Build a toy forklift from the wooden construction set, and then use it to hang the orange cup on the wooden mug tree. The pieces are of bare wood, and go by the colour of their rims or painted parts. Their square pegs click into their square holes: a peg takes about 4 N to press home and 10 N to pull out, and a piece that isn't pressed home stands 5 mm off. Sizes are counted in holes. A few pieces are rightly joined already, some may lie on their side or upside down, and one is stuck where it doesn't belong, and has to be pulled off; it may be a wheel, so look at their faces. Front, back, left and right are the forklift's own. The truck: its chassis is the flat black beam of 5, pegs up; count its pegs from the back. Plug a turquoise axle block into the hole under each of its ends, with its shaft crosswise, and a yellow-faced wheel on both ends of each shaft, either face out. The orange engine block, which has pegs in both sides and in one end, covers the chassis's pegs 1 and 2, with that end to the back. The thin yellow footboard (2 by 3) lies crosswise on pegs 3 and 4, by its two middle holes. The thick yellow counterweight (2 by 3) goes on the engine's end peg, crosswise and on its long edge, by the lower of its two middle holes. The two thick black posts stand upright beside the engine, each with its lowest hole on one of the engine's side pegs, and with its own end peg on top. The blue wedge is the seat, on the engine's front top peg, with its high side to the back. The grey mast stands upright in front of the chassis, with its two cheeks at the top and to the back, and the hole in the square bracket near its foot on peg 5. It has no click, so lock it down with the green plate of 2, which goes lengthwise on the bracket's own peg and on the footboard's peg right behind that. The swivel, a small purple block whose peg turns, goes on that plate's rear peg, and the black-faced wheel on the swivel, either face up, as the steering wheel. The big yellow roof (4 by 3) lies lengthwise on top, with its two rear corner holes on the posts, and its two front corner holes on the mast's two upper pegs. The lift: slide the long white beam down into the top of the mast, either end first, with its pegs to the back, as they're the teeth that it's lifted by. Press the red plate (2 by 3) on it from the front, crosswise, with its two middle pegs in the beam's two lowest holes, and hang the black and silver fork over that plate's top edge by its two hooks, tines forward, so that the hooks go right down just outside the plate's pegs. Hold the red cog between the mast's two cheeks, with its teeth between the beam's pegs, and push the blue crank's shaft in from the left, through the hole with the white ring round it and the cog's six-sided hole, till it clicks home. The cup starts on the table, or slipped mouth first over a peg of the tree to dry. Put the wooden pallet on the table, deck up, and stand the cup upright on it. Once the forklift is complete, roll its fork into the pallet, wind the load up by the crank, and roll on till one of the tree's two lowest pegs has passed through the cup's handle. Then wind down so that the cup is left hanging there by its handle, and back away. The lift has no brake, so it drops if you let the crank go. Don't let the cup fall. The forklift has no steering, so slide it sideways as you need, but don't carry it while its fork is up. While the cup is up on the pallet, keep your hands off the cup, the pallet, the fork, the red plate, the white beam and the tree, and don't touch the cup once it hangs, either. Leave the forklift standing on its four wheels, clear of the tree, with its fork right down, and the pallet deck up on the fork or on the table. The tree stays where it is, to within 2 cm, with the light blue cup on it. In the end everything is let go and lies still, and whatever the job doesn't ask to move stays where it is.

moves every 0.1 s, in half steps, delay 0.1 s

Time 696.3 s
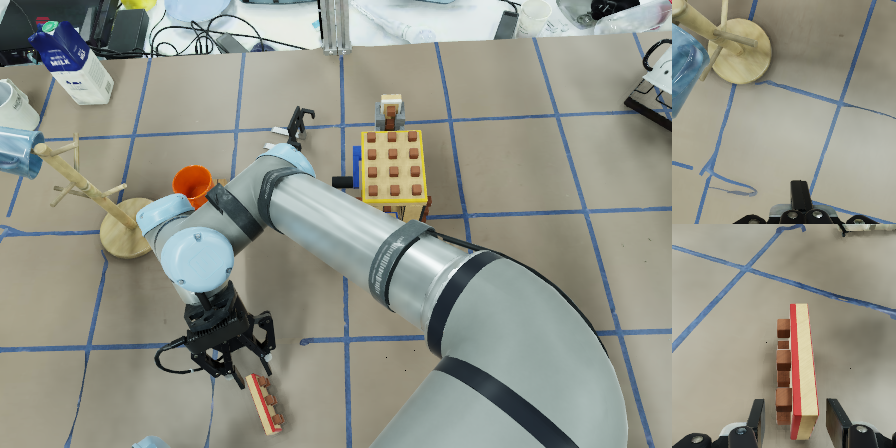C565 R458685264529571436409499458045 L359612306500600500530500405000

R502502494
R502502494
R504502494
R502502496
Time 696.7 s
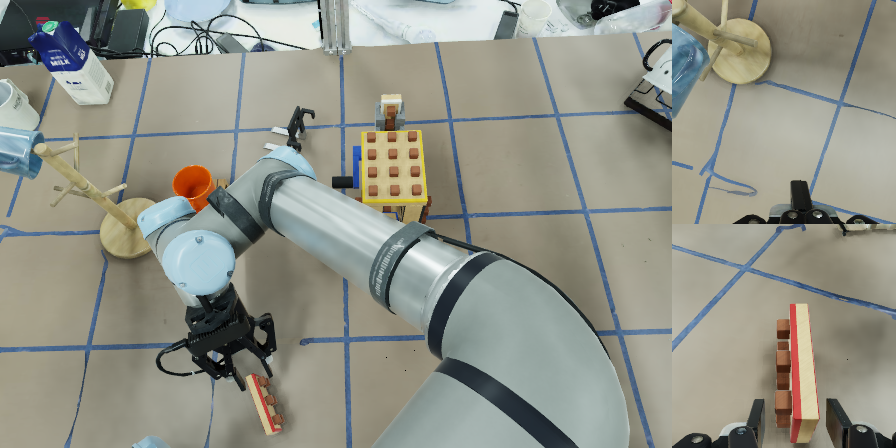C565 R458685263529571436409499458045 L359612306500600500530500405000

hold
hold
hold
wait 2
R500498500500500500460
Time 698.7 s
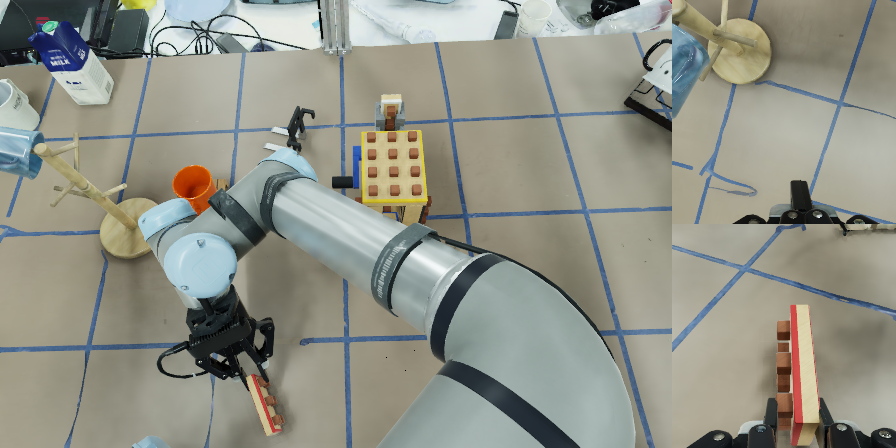C565 R458685262529571436409499458027 L359612306500600500530500405000

R498444502
R498464500
R498480500
R498490500
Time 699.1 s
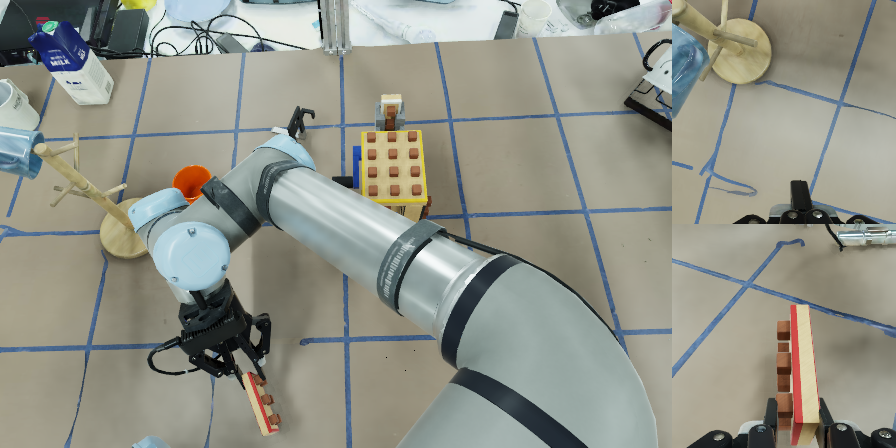C565 R458678263529571436409499458027 L359612306500600500530500405000

hold
hold
R500506500
R500506500
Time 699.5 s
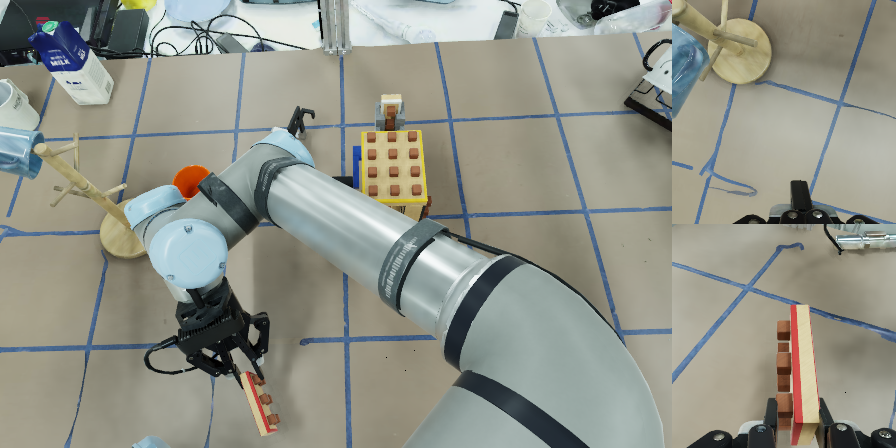C565 R458676263529571436409499458027 L359612306500600500530500405000

R500506500
R502506500
R502506498
R502504498
hold
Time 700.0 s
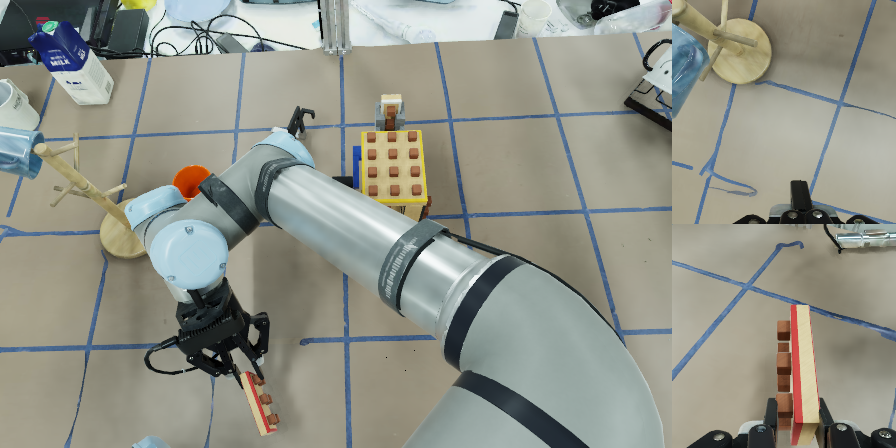C565 R458677263529571436409499458027 L359612306500600500530500405000

hold
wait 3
R496496530504508502490
R487484608516528510490
R484460728536558522490
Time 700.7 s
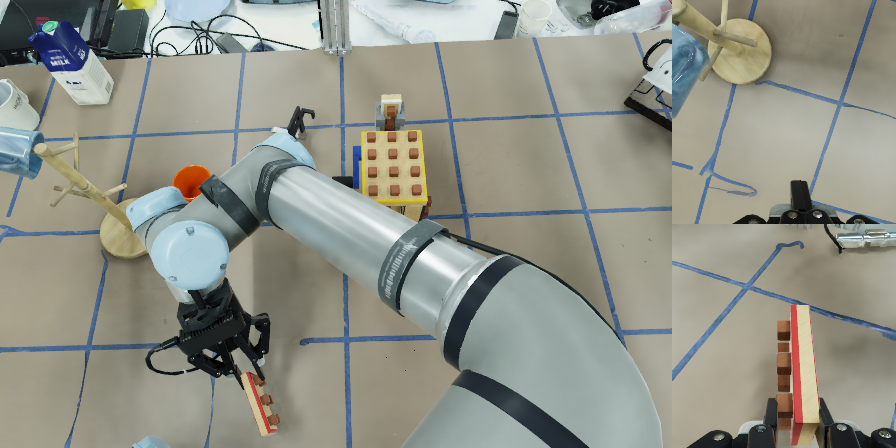C565 R458677263529571436409499459027 L359612306500600500530500405000

R486460716534554522490
R507422826550582531490
R513432760540564526490
R514444698530550518490
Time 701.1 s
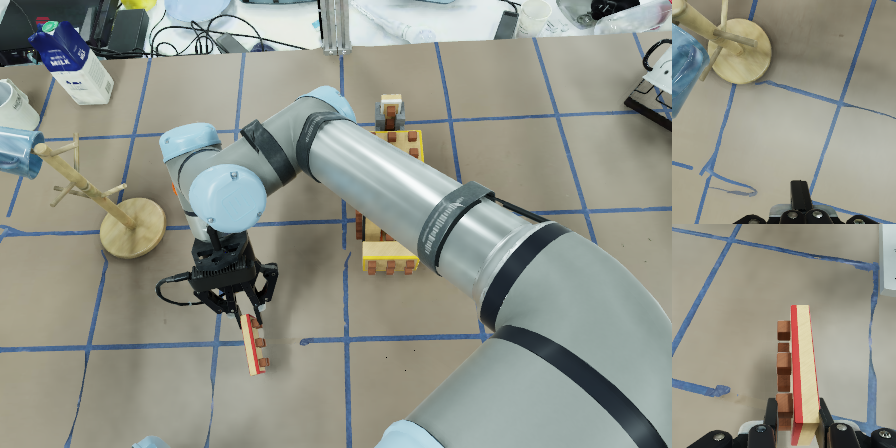C565 R456673290507581442402495481027 L359612306500600500530500405000

R551406785542570526490
R546420728534556520490
R604362843552586529490
R593384775542568524490
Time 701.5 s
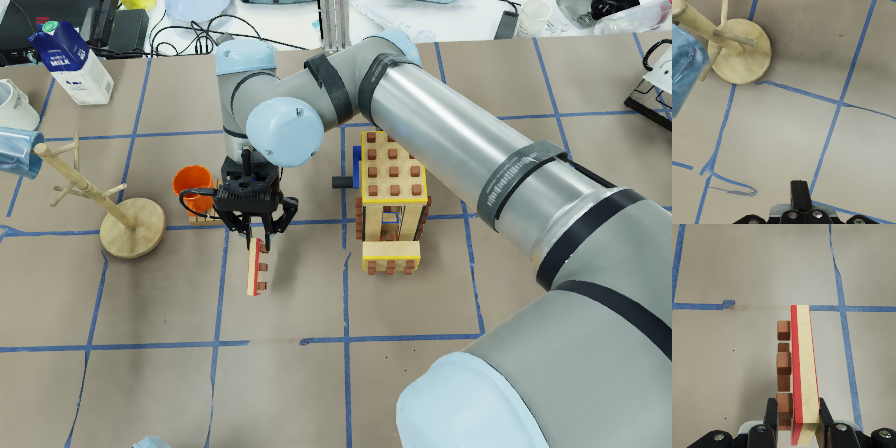C565 R460665320486589456401487506027 L359612306500600500530500405000

R576406709532552520490
R631362765542568526490
R608388703532552520490
R590408661526542516490
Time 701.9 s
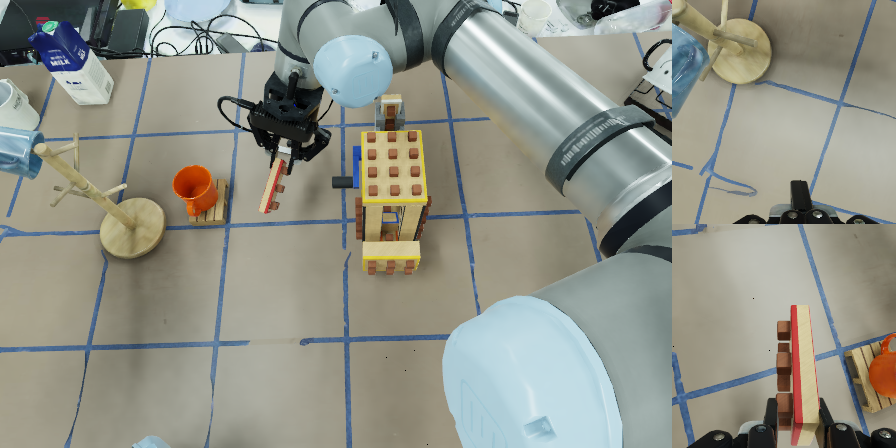C565 R472652351468592478408475529027 L359612306500600500530500405000

R638370703534554520490
R610394655528542516490
R650364686534552520490
R617392639528540514490
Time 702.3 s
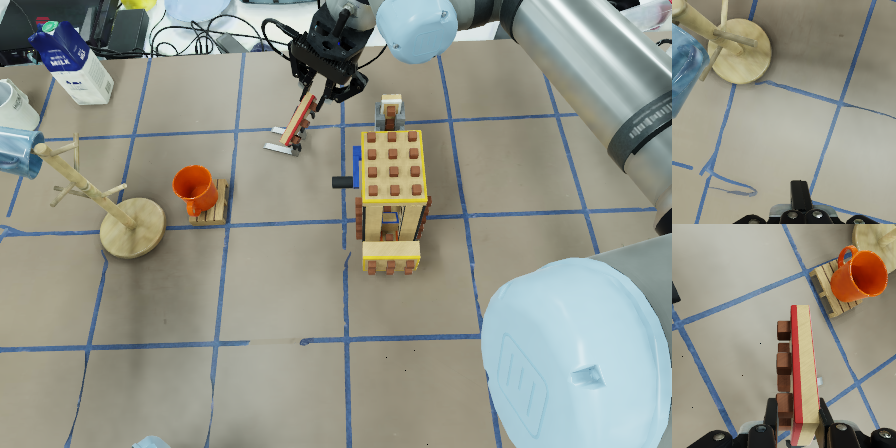C565 R485639374459591497417464543027 L359612306500600500530500405000

R611400621524536514490
R577428581518524508490
R551450551512516506490
R528468528508508504490
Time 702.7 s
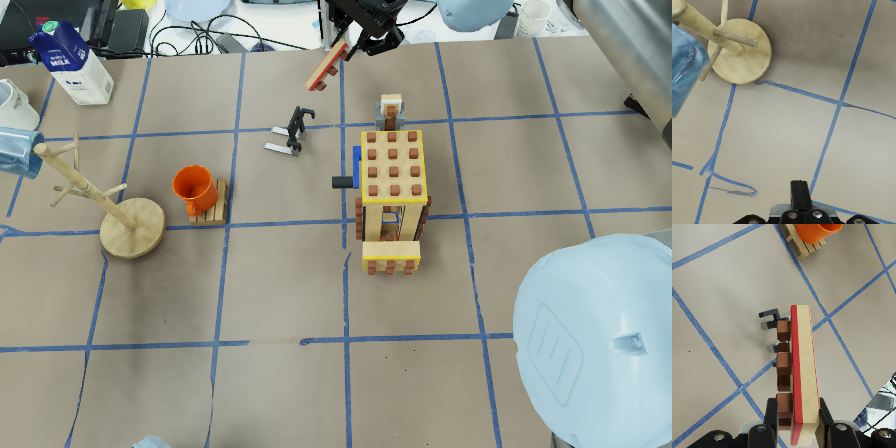C565 R498628389455588512427455551027 L359612306500600500530500405000

R514480514504504502490
R508486508
R504488504
R502490502
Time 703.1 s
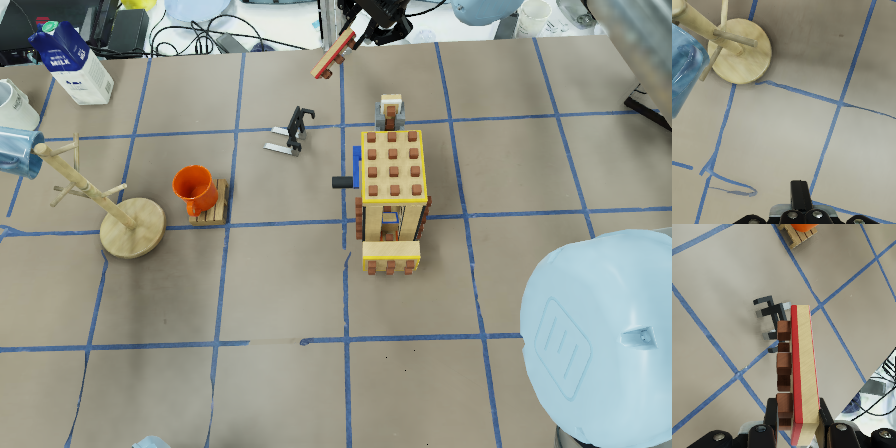C565 R501626391454588515429453552027 L359612306500600500530500405000

R500494500
hold
hold
hold
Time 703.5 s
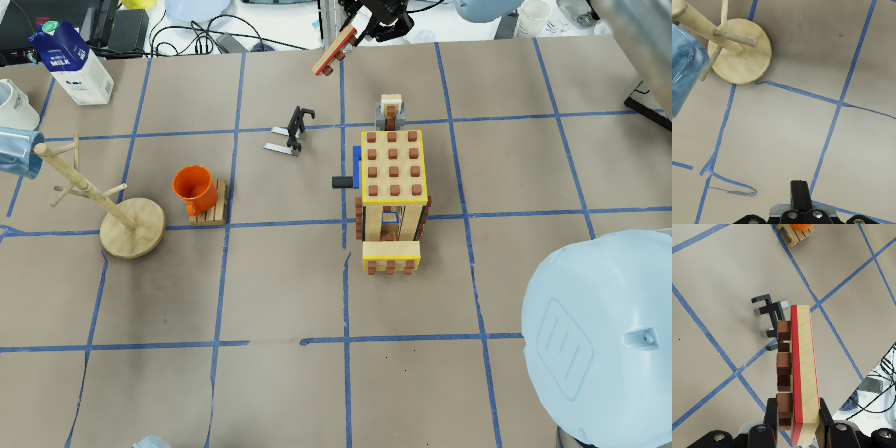C565 R501625392454587516429453552027 L359612306500600500530500405000

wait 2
R506518498496504502490
R528560496484518508490
R556620489466536518490
R590682477446558529490
R616734457428576539490
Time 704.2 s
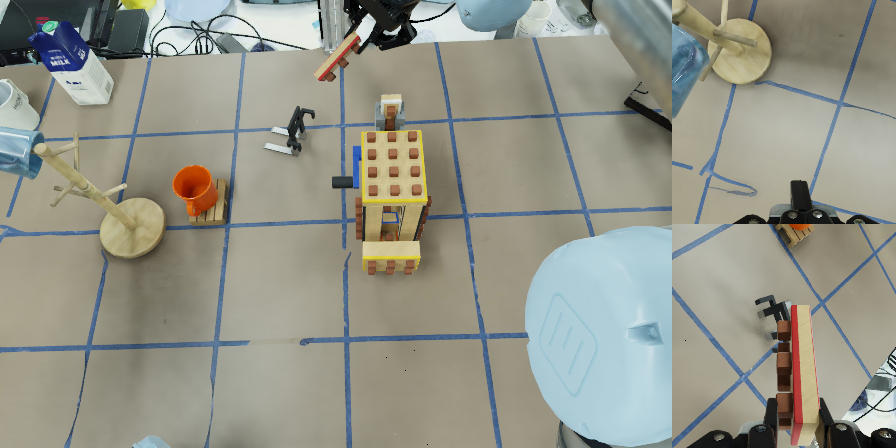C565 R504631391452587514434454559027 L359612306500600500530500405000

R598698459438564533490
R605710439430572535490
R605708421424576537490
R605706405420580541490
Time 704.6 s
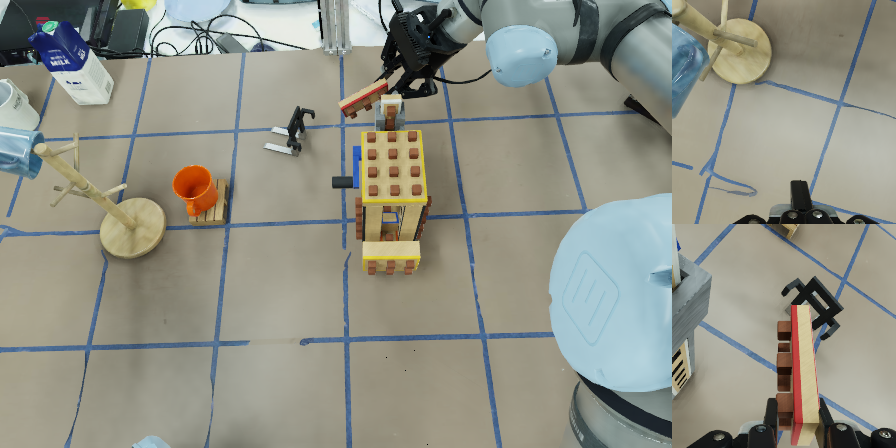C565 R516656386443582506461467586027 L359612306500600500530500405000

R595686401424576539490
R573642413438562531490
R549594437458542520490
R530556462474524512490
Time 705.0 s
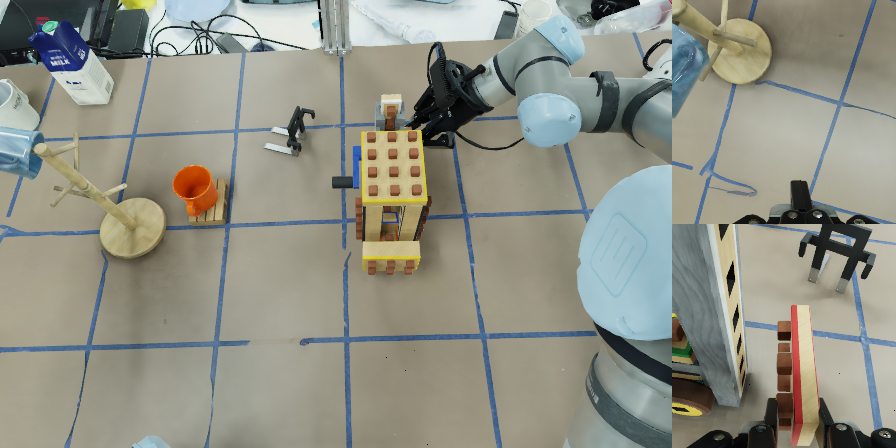C565 R528677375432573502494492599027 L359612306500600500530500405000

R516532480486512506490
R508518490494506504490
R504510496
R502508498
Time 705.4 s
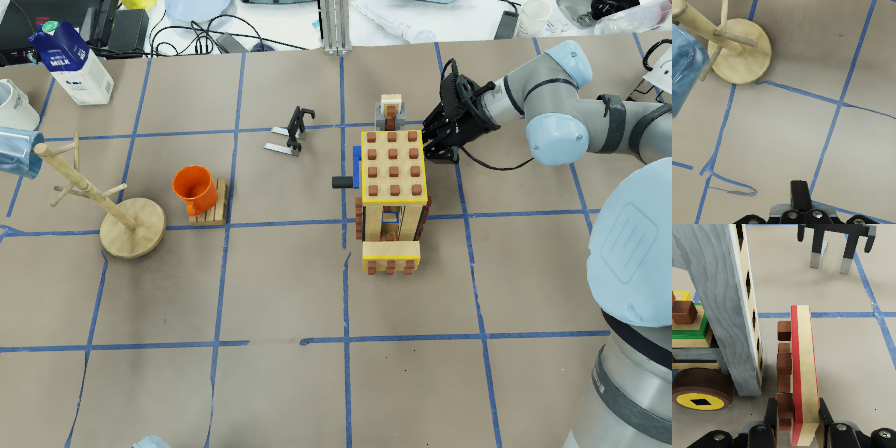C565 R530682372429570501501499600027 L359612306500600500530500405000

R502506498
hold
hold
hold
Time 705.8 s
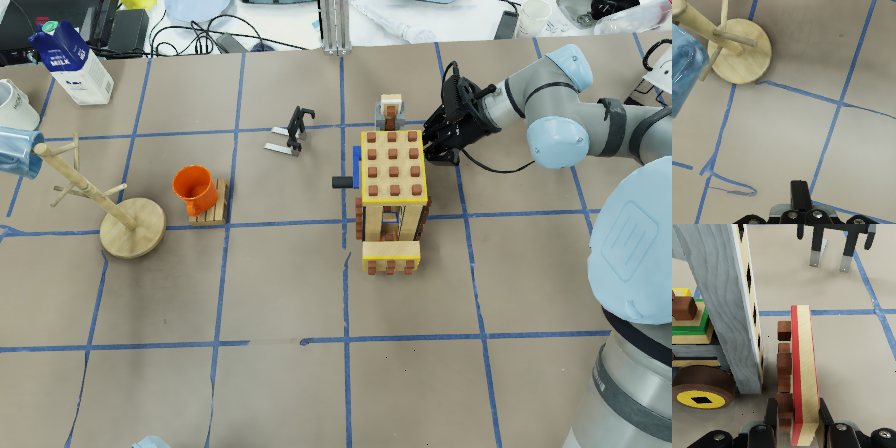C565 R531683371429570502502500600027 L359612306500600500530500405000

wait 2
L500460500
L500420500
L500380500
L500358500
L500384500500500500540
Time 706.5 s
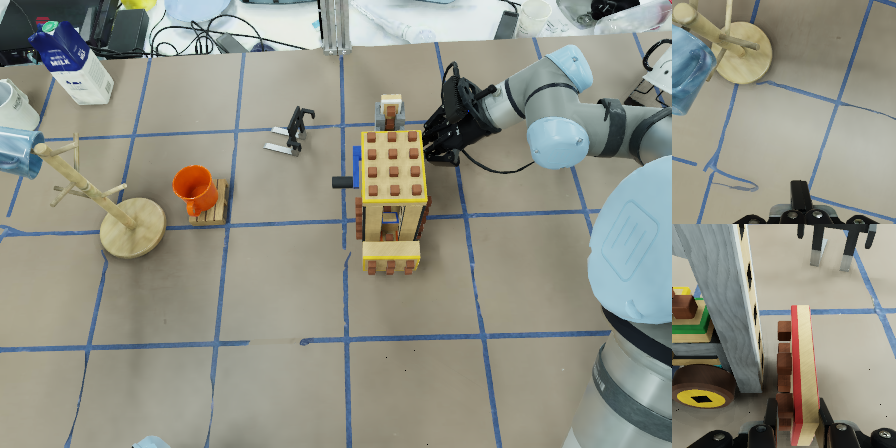C565 R531683371429570501502500600027 L359604306500600500530500405000

L500420500500500500540
L500454500500500500540
L500476500500500500540
L500490500500500500540
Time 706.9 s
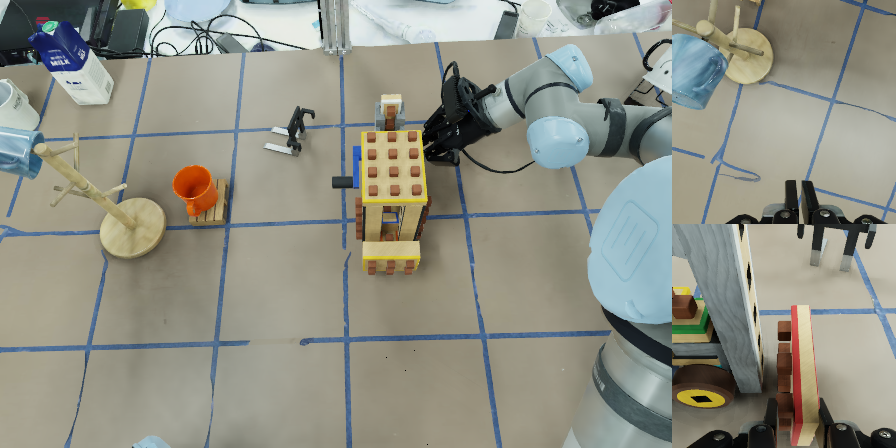C565 R531683371429570501502500600027 L359593306500600500530500405016

L498494500500500500540
L498498500500500500540
L498500500500500500540
L498502500500500500540
